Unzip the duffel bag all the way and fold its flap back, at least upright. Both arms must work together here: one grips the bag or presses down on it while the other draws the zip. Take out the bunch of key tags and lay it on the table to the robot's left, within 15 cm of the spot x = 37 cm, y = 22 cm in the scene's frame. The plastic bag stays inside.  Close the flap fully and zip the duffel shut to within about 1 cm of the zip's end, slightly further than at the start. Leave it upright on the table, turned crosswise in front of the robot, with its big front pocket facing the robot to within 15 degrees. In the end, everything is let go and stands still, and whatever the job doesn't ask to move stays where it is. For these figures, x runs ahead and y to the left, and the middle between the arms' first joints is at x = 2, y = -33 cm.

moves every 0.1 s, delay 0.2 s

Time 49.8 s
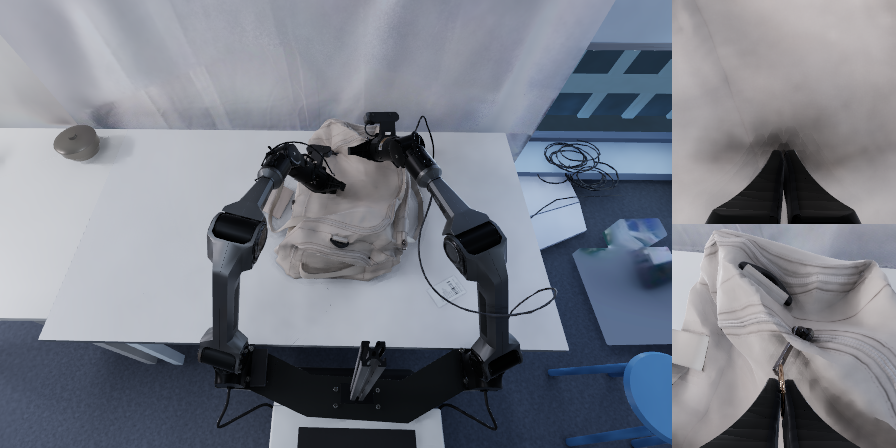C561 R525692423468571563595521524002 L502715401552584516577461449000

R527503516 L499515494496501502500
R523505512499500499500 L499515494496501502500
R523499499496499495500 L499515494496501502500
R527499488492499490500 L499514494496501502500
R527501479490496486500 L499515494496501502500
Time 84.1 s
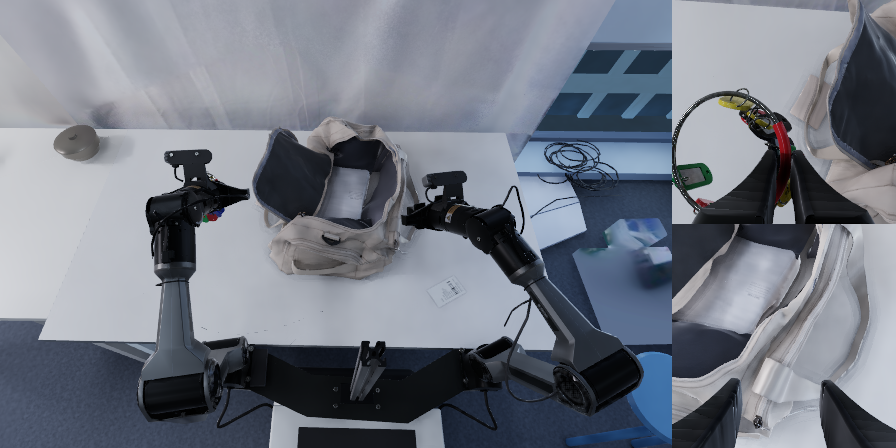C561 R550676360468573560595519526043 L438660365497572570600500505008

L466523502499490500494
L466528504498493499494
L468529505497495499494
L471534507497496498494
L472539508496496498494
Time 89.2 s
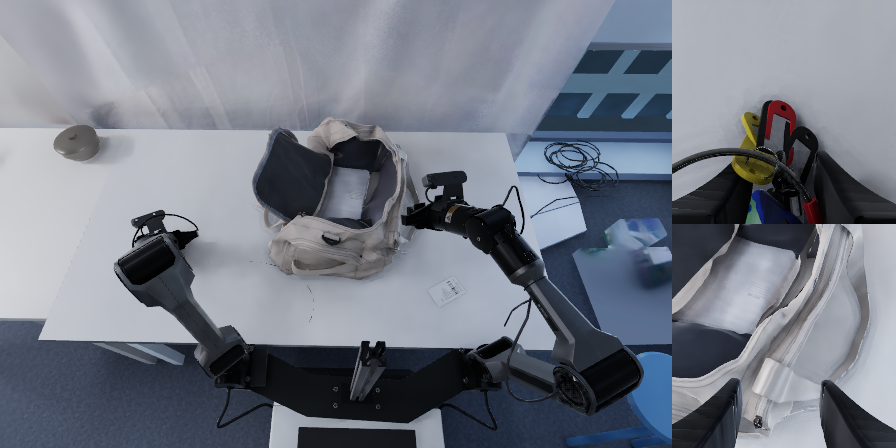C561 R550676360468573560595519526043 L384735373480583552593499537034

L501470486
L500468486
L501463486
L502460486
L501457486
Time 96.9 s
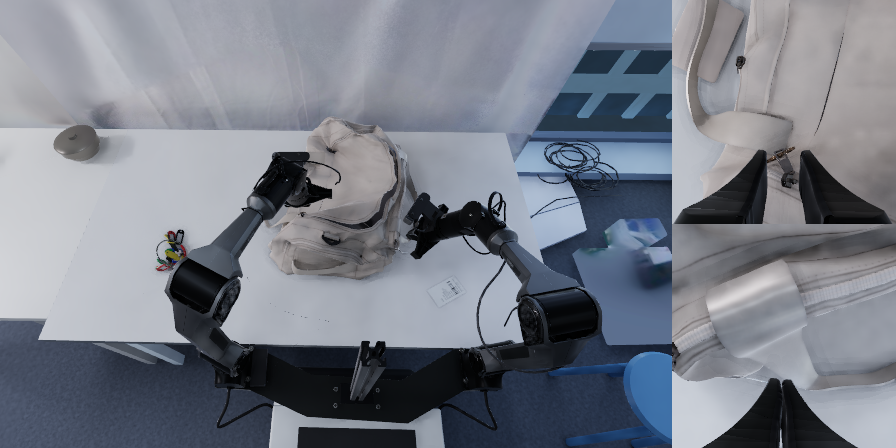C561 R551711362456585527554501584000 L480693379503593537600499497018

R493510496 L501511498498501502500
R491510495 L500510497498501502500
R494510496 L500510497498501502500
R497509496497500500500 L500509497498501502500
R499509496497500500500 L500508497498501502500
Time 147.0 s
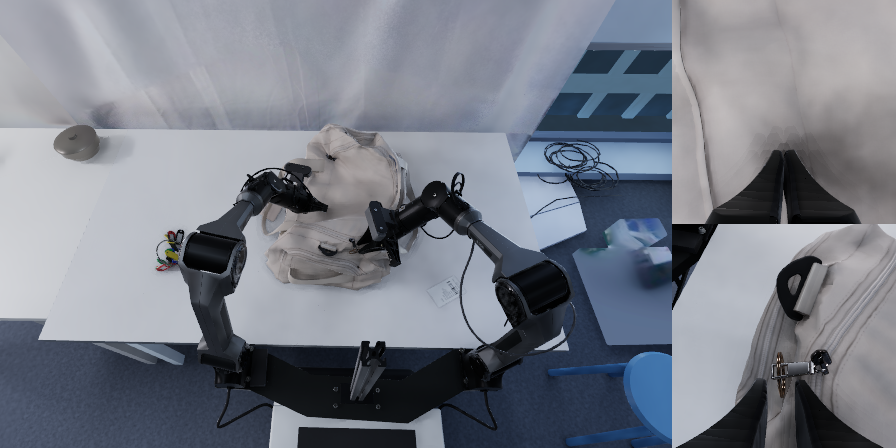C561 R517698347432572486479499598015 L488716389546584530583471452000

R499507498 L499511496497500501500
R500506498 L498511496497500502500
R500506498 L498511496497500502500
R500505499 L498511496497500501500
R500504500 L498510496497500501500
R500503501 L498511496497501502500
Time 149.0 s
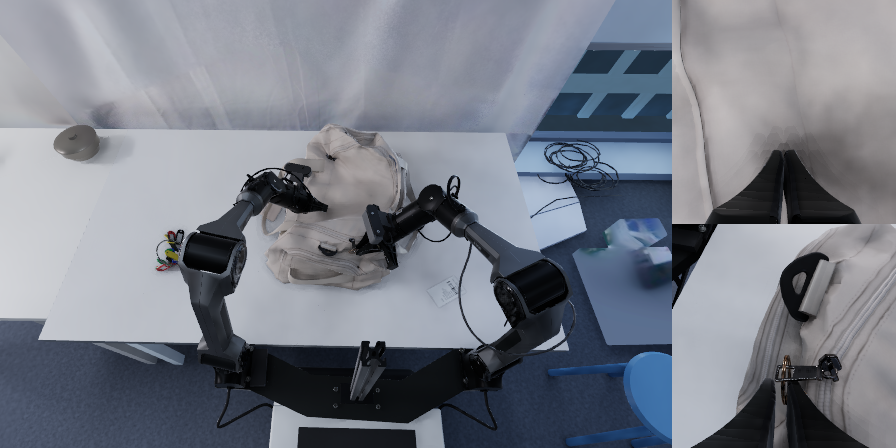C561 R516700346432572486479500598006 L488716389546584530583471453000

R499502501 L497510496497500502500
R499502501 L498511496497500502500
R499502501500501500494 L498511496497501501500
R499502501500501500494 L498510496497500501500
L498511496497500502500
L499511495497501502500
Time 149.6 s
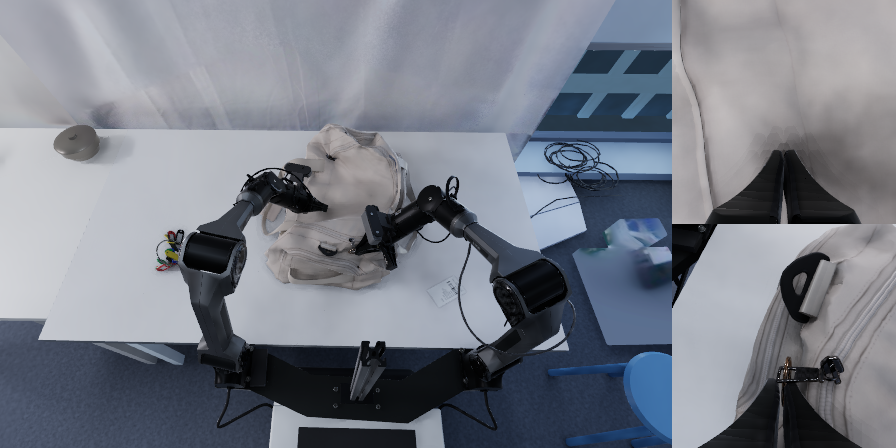C561 R515701346432572486479500598002 L488716389546584530583471453000

L498510495497501501500
L498510496497500501500
L498511496497500502500
L499511495497501502500
L498511495497501501500
L498510496497500501500
L498510496497500502500
L499511495497500502500
L498511495497501502500
L498510496497500501500
L498510496497500501500
L498511496497500502500
L498511496497500502500
L498511496497500502500
R504496500500502499499 L498512496497500501500
R509492500500503499499 L498513496497500501500
R512488499499507498499 L498513496497500502500
R515484499500510497499 L498513496497500502500
R516480500500513496499 L498513496497500501500
R514476500500515496499 L497513496497500502500
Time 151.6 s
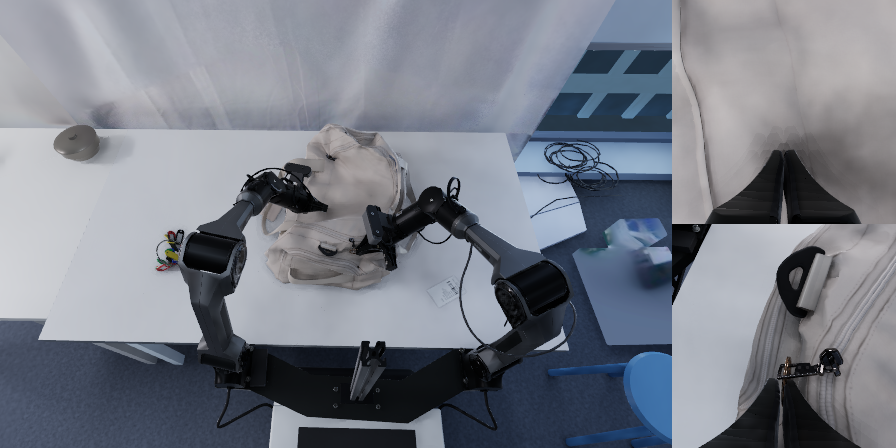C561 R517701346433573488485502599002 L488716389546584530583471452000

R511473501500517497499 L498513496497500502500
R507471503501518497499 L498513496497500502500
R504471505501519497499 L497513496497500502500
R502471507501520496499 L497513496497500502500
R501470508501521496499 L497513496497500502500
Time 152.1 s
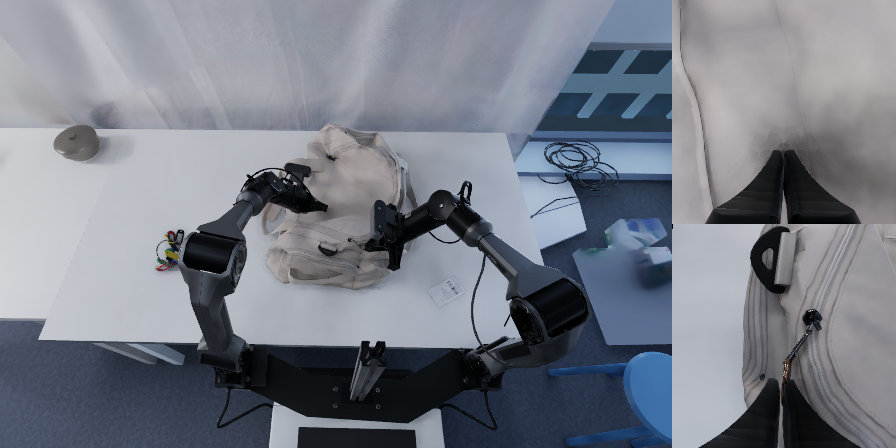C561 R522697347438579501508505600002 L488716389546584530583471452000

R501470510502522496499 L497513496497500502500
R505475510501522497499 L498513496497500502500
R509480509501522498499 L498513496497500502500
R513485507499522497499 L497513496497500502500
R516486508499523497499 L497513496497500502500
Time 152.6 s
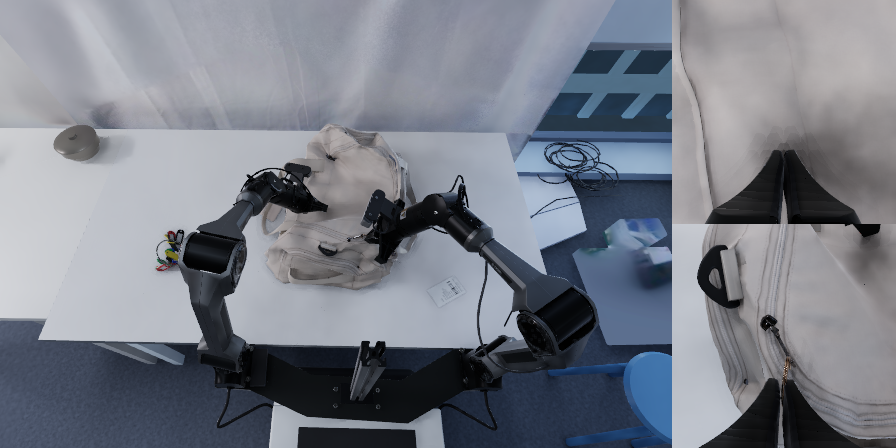C561 R522692350448584516538506592002 L488716389546584530583471452000

R518486510499523497499 L497513496497500502500
R517485512499524497499 L497513496497500502500
R517484514498524498499 L498513496497500502500
R517485515498524498499 L498513496497500502500
R517487517496524498499 L497513496497500502500
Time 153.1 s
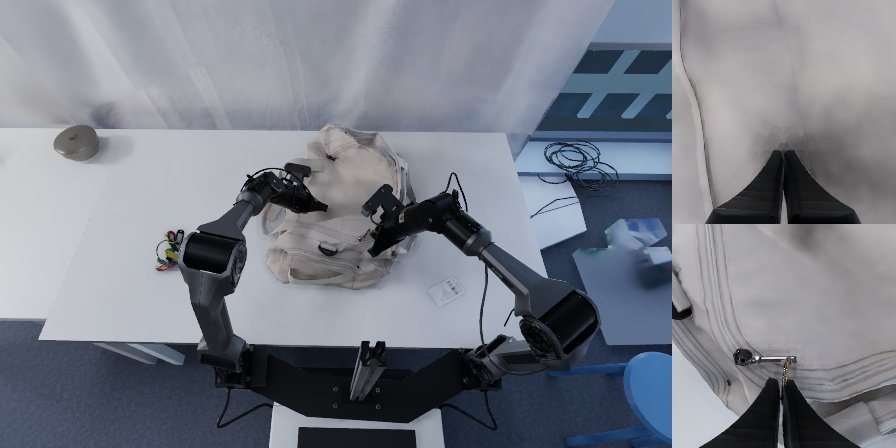C561 R526692353459588526565508576002 L488716389546584530583471452000

R516489518496523498499 L497513496497500502500
R514489520495523498499 L497513496497500502500
R513489521495524499499 L497513496497500502500
R513489524496523500499 L497513496497500502500
R513488526497523501499 L498513496497500502500
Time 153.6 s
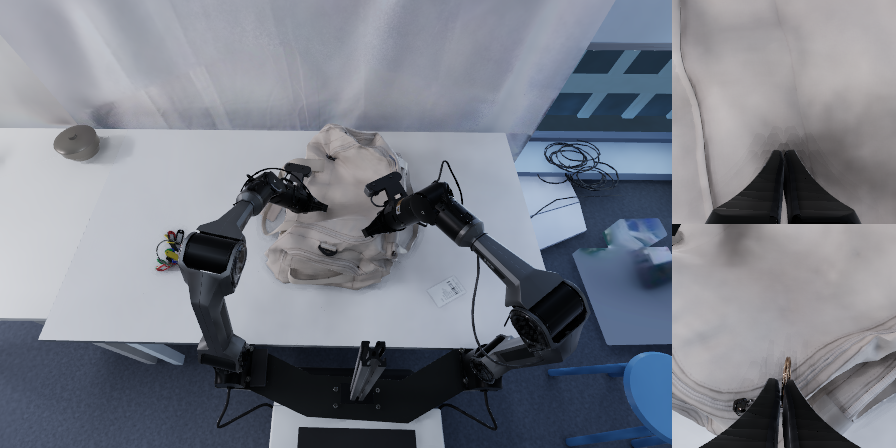C561 R529691361471591531586511550002 L488716389546584530583471452000

R517488527498521501499 L498513496497500502500
R520488528498520501499 L497513496497500502500
R524487527500517502499 L497513496497500502500
R526487526501515502499 L497513496497500502500
R521486517501510501499 L497513496497500502500
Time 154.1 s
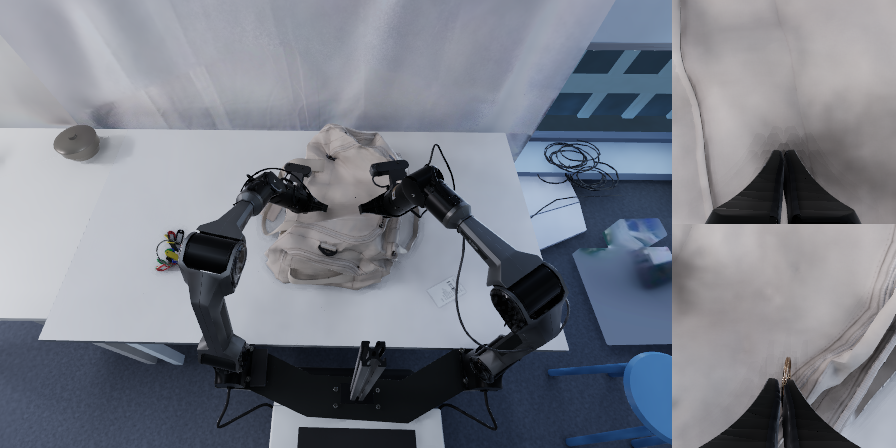C561 R532693371479593531596515523002 L488716389546584530583471452000

R518486516502508501499 L498513496497500502500
R517486515502507500499 L497513496497500502500
R518486515501506500499 L497513496497500502500
R516486511502505500499 L497513496497500502500
R514486509502504500499 L497513496497500502500
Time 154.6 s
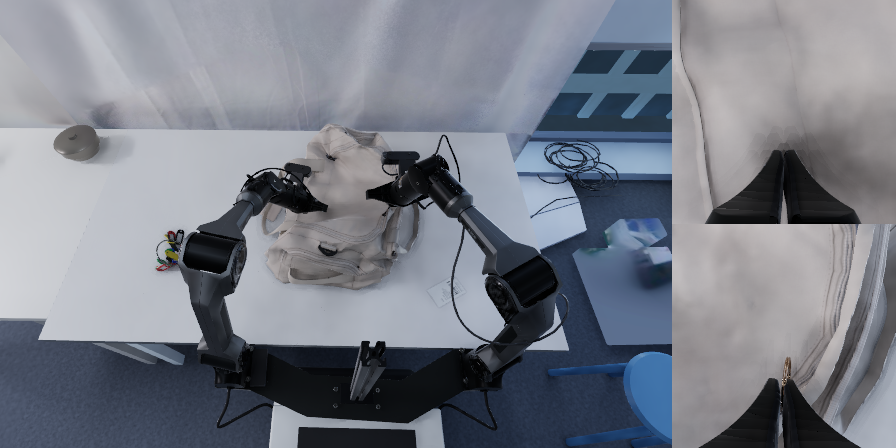C561 R537693378481593532598516511002 L488716389546584530583471452000

R512485509502504500499 L497513496497500502500
R512485510502503500499 L498513496497500502500
R513485510502503500499 L497513496497500502500
R513485510502503500499 L497513496497500502500
R513484510502503500499 L497513496497500502500
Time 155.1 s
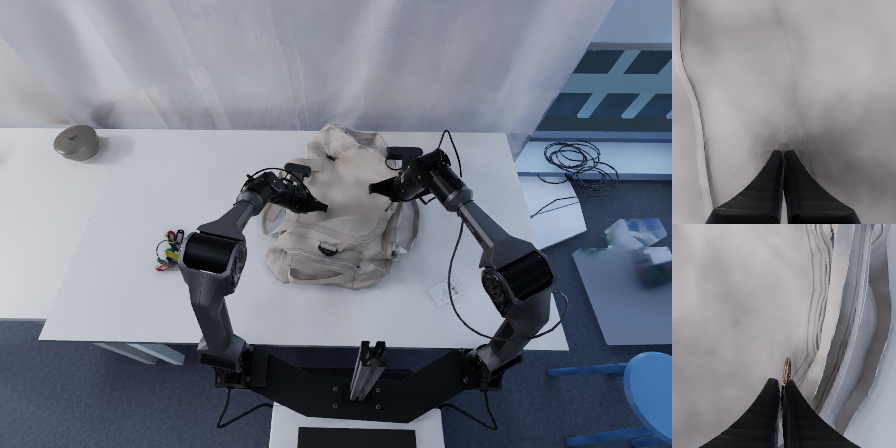C561 R539694382482593532598516508002 L488716389546584530583471452000

R512484508503503500499 L497513496497500502500
R510483505503502500499 L497513496497500502500
R509483503503502500499 L498513496497500502500
R509483503503502500499 L498513496497500502500
R509483503503502500499 L497513496497500502500
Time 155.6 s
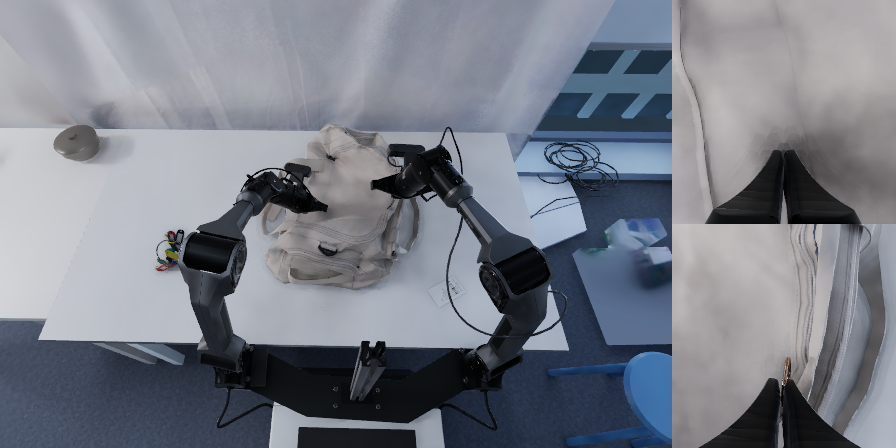C561 R540695384483593532598516505002 L488716389546584530583471452000

R509483503503501500499 L497513496497500502500
R507485502503501500499 L497513496497500502500
R505488502 L497513496497500502500
R503490501 L497513496497500502500
R502493501 L498513496497500502500
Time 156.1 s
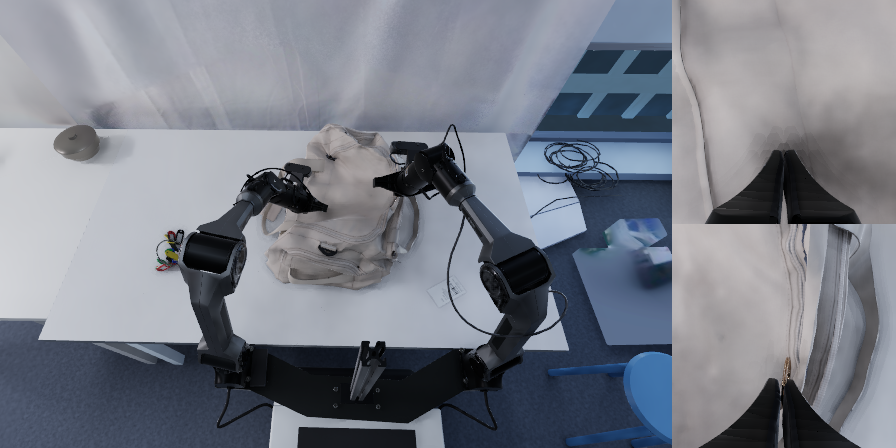C561 R542693384483593532599517504002 L488716389546584530583471452000

R501495502 L498513496497500502500
R500496502 L497513496497500502500
R500497501 L497513495497500502500
R499498501 L497513495497500502500
R499498501 L497513495497500502500
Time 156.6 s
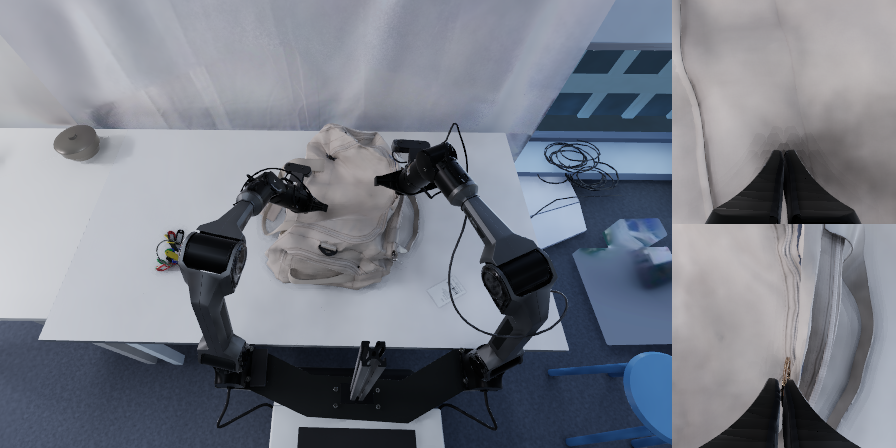C561 R543691384483593533599516504002 L488716389546584530583471453000

L497513495497500502500
L497513495497500502500
L497513495496501502500
L497513495496501502500
R501500508501499500499 L498513495497501502500
R502500516501498499500 L499513494496501502500
R501501527503495497499 L498513494496501502500
R498502533505493496499 L498513494496501502500
R496501535507488494500 L497513493496501502500
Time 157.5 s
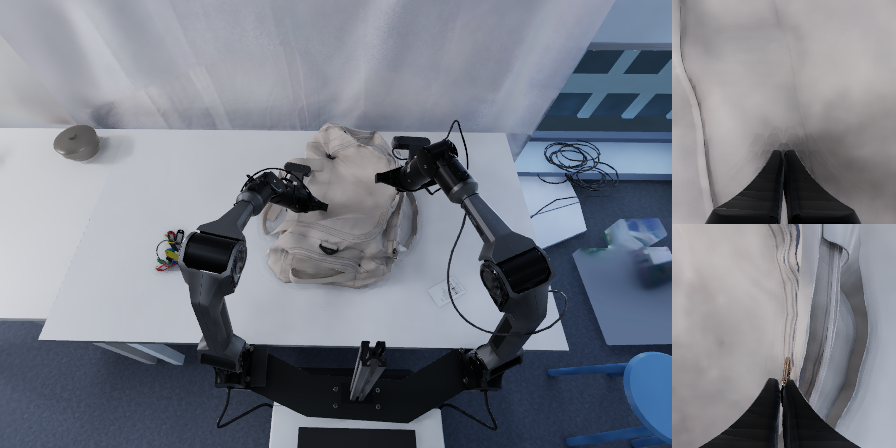C561 R543690388483592535599515506002 L488716390546583531584471453000

R494498535509485492499 L498513493496501502500
R491496535510483492499 L498513492495502502500
R489495534511482493500 L499513491495502502500
R486496534511481493500 L498512491496502502500
R484497534510481492500 L499512491496502502500
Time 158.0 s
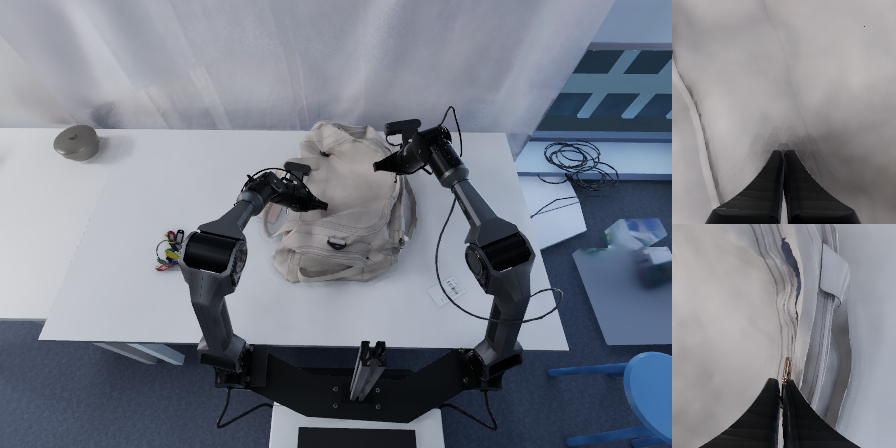C561 R543689402485589542597504525002 L488716391546583532584472454000

R481499532510482492500 L498512491496502502500
R479501528510482491499 L498512491495502502500
R477503523510481491500 L498512491495502502500
R473504521510481490500 L498512491496502502500
R467503515512481490500 L498512491496502502500
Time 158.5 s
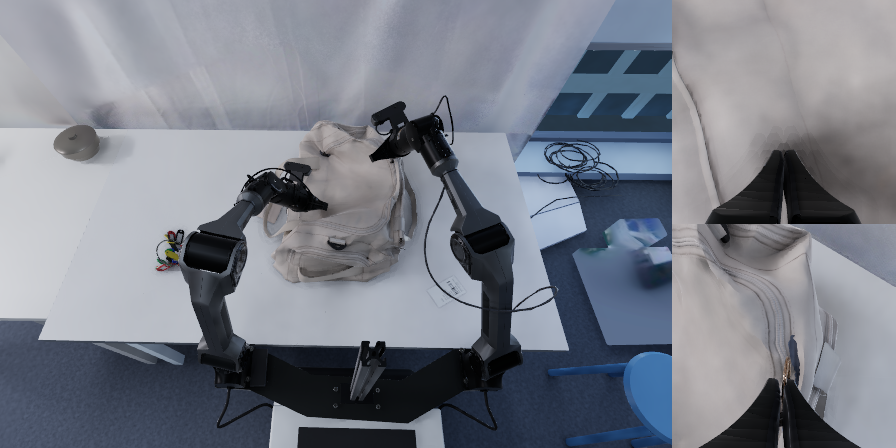C561 R539687416484584552587487548002 L488716391546583532584472454000

R463503509512481490500 L498512491496502502500
R459503503512482491500 L498512491495502502500
R456504499511483491500 L498512491495502502500
R453506498510484492500 L498512491496502502500
R451506497509485493500 L498512491496502502500
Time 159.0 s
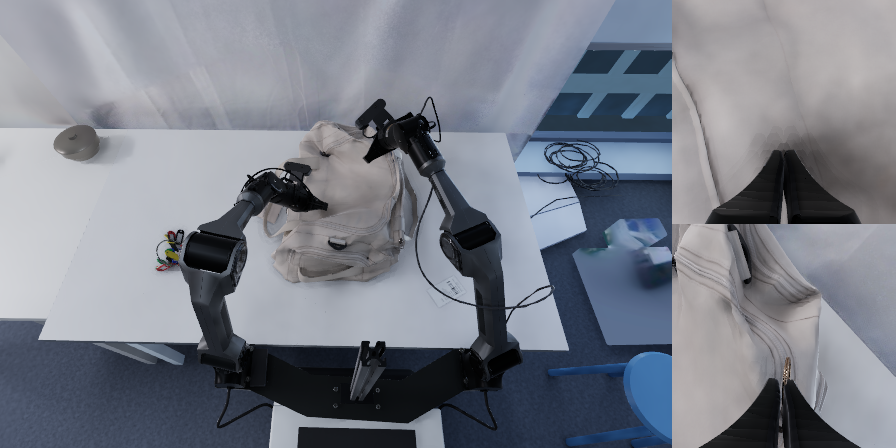C561 R532686423483577562570465562002 L488716391546583532584472454000

R449509497508487495500 L498512491496502502500
R447511496507489497500 L499512491496502502500
R445516493506490499500 L499512491496502502500
R445520491505490500500 L500512491495502502500
R450518488502492502500 L501512490495502501500
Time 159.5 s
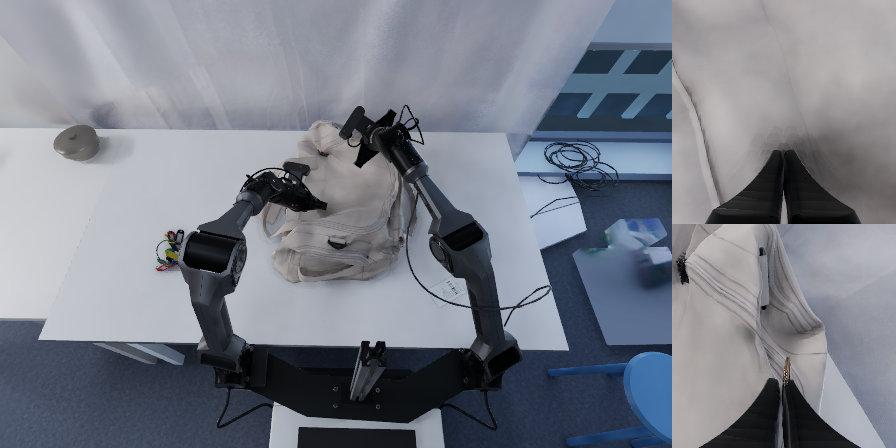C561 R524688427485570569555448565002 L487716391545583533584472454000

R452523484500493501500 L501512490496502501500
R456527482498494500500 L501512490496503502500
R460530483497495500500 L501512490495502502500
R466531484496496499500 L501512490495502502500
R472530486496498500500 L501512490496502501500
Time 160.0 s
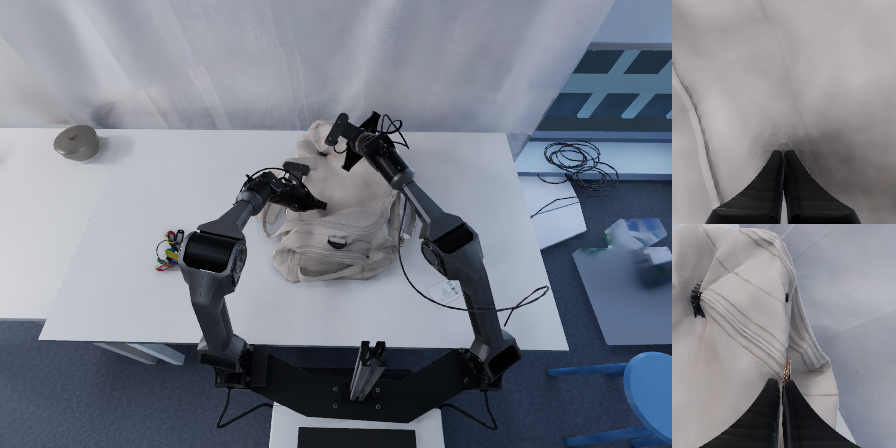C561 R515689428482564575550441563002 L487716391545583533584472454000

R475531487496499500500 L501512490496503501500
R477532488495500501500 L501512490496503502500
R477533488495500501500 L501512491496503502500
R477535488495500501500 L500512490495502502500
R477534487494500500500 L501512490495502501500
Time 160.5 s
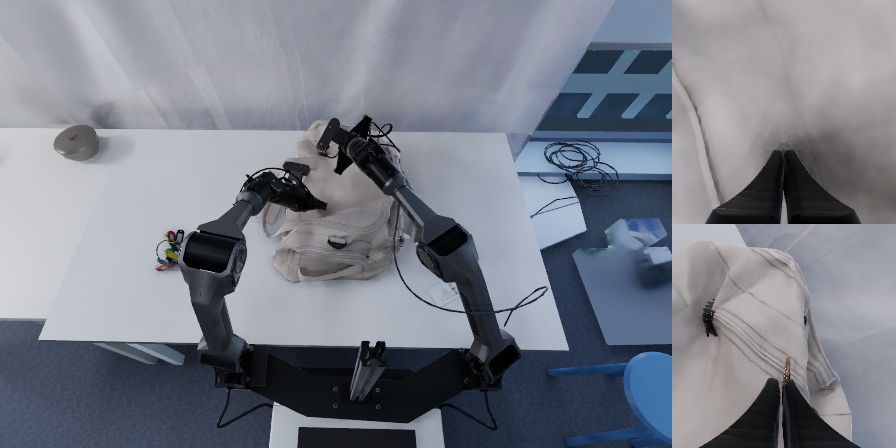C561 R510690427482561577550438561002 L487716391545583533584472454000

R479533487493499500500 L501512490495502501500
R480531486493499500500 L501512490496502502500
R480529485493499500500 L501512490495502501500
R480528485493498500500 L501512490495502501500
R480528485493498500500 L501512490496502502500
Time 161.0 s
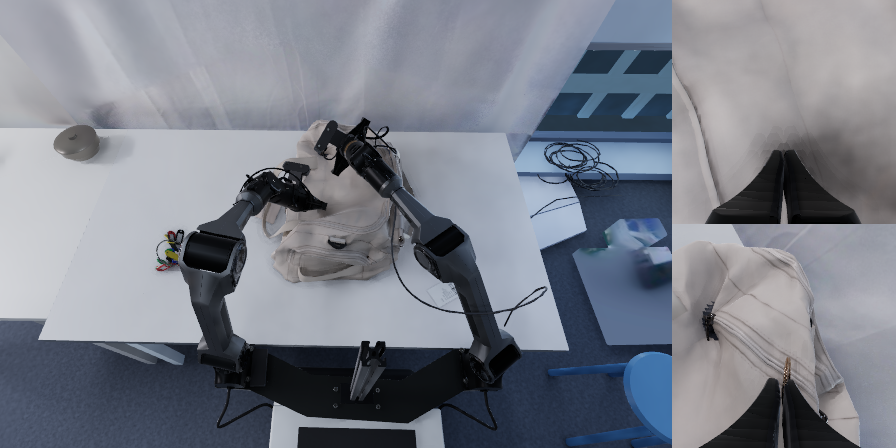C561 R509692428483560578552438559002 L487716391545583533584472454000

R480529485493498500500 L501512490495502501500
R482526486493498500500 L501512491495502501500
R484523487494498500500 L501512490496502501500
R487520489495498499500 L501512490495502501500
R491519491495499499500 L501512490495502502500
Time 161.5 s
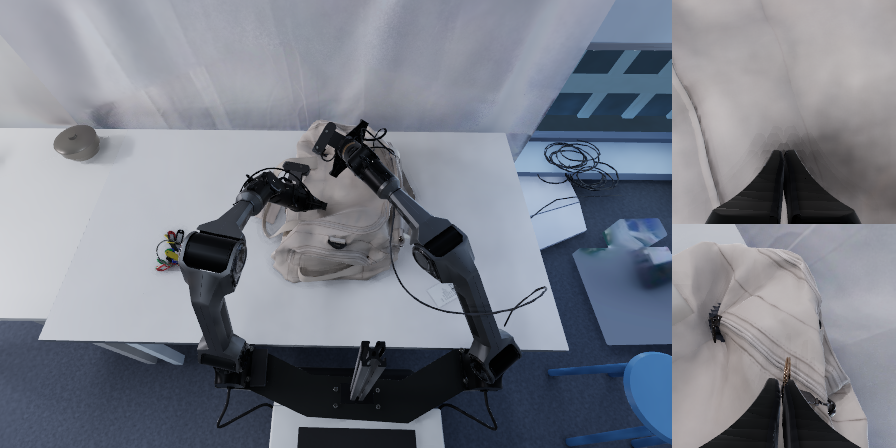C561 R508693427483560578552438559002 L487716391545583533584472454000

R495516494496499499500 L500512490496502502500
R502509499 L501512490496502501500
R507498503 L501512490495502501500
R508492505 L501512491495502501500
R508491505 L501512490495502502500
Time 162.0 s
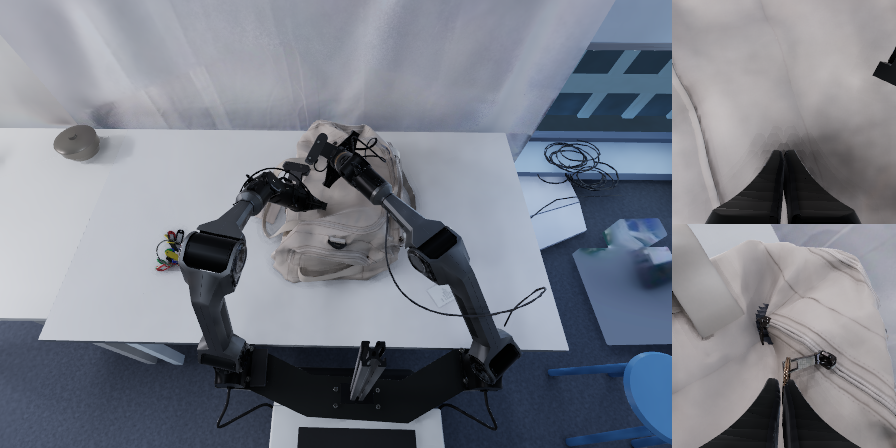C561 R503701423481565574550442564002 L487716391545583533584472454000

R508492504 L501512490495502501500
R507492504 L501512490496502501500
R507493504 L501512490496502502500
R507493504 L501512490495502501500
R506494504 L501511491495502501500
R504495503 L501512490496502501500
R503496503 L501512490495502501500
R503496503 L501512490495502501500
R503496503 L500512490495502502500
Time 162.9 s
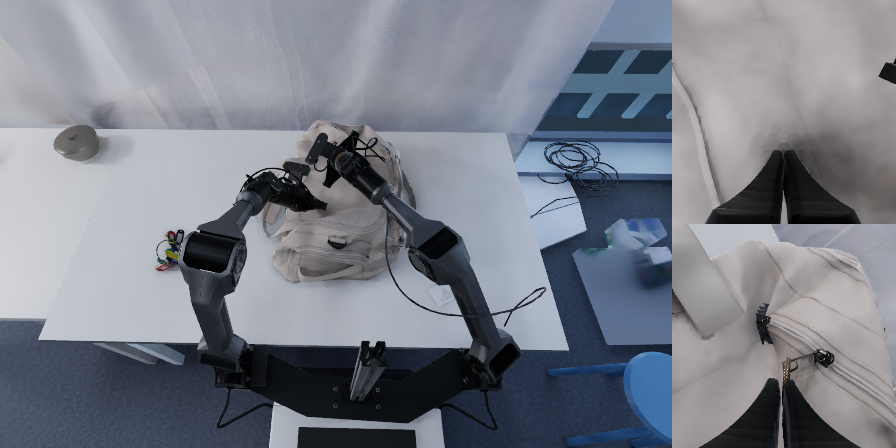C561 R503700423481565574550442564002 L487716391545583533584472454000

R503496502 L501512490495502501500
R502497502 L501512491496502501500
R502497502 L501512490496502502500
R502497502 L501512490495502501500
R502498502 L501512491495502501500
R502498502 L501512490496502502500
R502498502 L501512490495502501500
R502498502 L501512490495502501500
R501498502 L501512490496502501500
R501498502 L501512491495502501500
R501498502 L501512490495502502500
R501499502 L500512490496502502500
R501498502 L501512490496502501500
R501499502 L501512491496502501500
R501499502 L501512491495502501500
R501499502 L500512491496502502500
R496497503502502504500 L500513494495502502500
R491495505503504508500 L500515497495502501500
R486494507504505511500 L500515497496502501500
R483494507505505511500 L499515494495502502500
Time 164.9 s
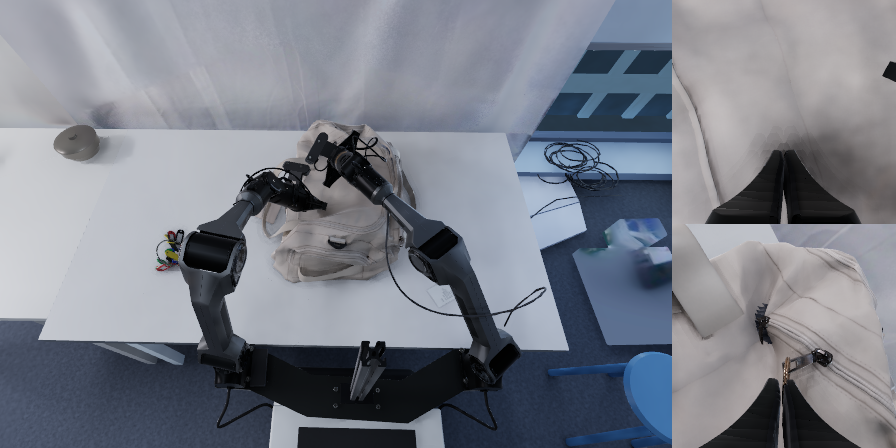C561 R503700423481564574552443563002 L487716392545583533584472454000

R484501507504504510500 L499515493495502502500
R487509507502504508500 L499514493495502501500
R489518506501503505500 L499514493495502502500
R488525504499503504500 L499514493495502502500
R488530503499502502500 L499515493495502502500
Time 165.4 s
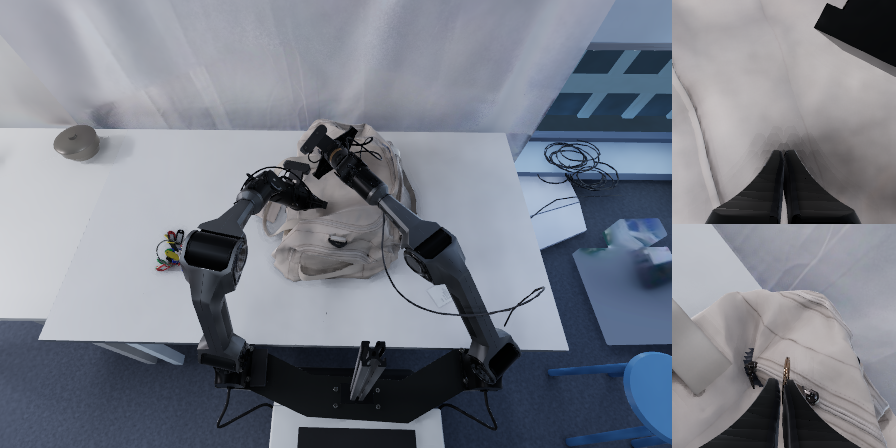C561 R497695428476554581565447555002 L488716392546583533584472454000

R489532502499500501500 L499514493495502502500
R489532501499498499500 L499514493495502502500
R488530500500496499500 L499515493495502502500
R486529499499494498500 L499514493496501501500
R484530498499493498500 L499514493496501501500
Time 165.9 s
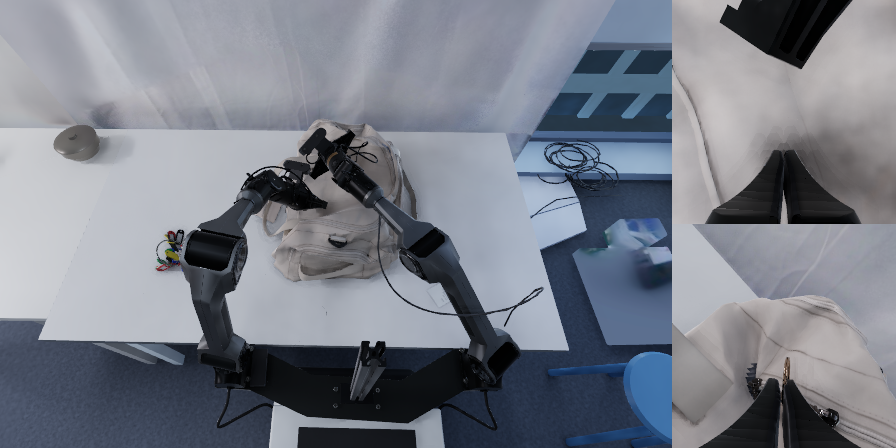C561 R495700432475549583569449551002 L488716392546583532584472453000

R483532496498492497500 L499515493495501502500
R482536495497493497500 L499515493495501502500
R484538494495494497500 L499514493495501501500
R484539493495495498500 L499514493496502502500
R485541494495495498500 L499515493496502502500
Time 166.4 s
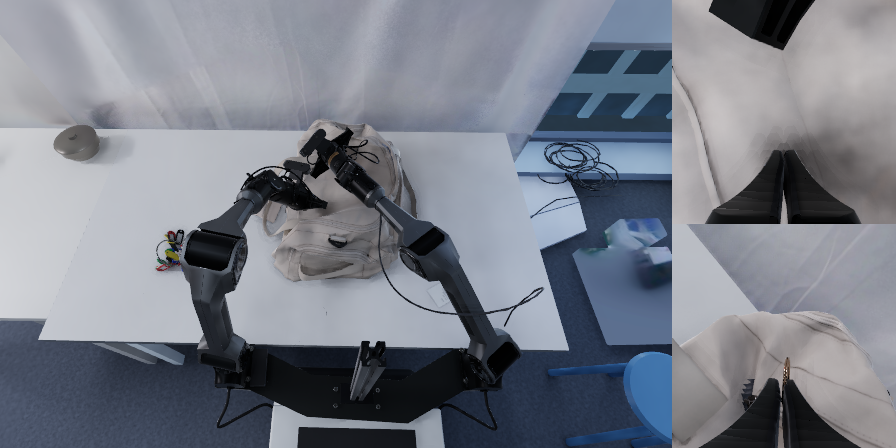C561 R494700434469545584565446553002 L488716392546583532584472453000

R487541494495496498500 L499515493495501501500
R486543493494495497500 L499514493495501501500
R487544493493495496500 L499514493495501502500
R490542493493496496500 L499515493495501502500
R493539493493498496500 L499514493496501501500
